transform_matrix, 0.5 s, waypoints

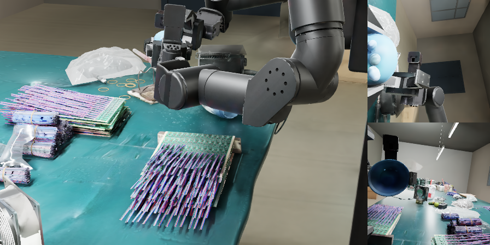R 331 -83 207, 6 100 -5, 13 -5 -99, 107. L 336 -35 215, 38 -93 0, -92 -38 -10, 72. Camera -139 1218 561, 30 -87 -38, -94 -33 0
right matrix: 0.989 0.132 0.060 0.331 -0.054 -0.054 0.997 -0.083 0.135 -0.990 -0.046 0.207; gripper: 0.107
left matrix: -0.096 -0.921 0.378 0.336 -0.037 -0.376 -0.926 -0.035 0.995 -0.103 0.002 0.215; gripper: 0.072

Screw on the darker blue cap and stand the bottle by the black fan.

right matrix: 0.767 0.605 -0.215 0.297 0.383 -0.162 0.909 -0.106 0.515 -0.780 -0.356 0.185; gripper: 0.106
left matrix: 0.361 -0.798 0.482 0.317 0.289 -0.396 -0.872 0.007 0.887 0.454 0.087 0.209; gripper: 0.031
